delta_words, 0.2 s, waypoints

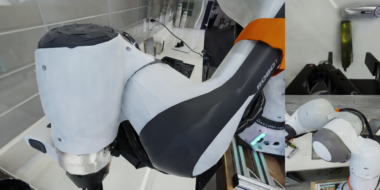R -96 375 116, -12 99 -6, 48 0 -88, 60. Camera 688, 3 60 80, 100 -5 0

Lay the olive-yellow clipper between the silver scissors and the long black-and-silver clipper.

R left 9 down 6 near 14 ccw 2 close 1
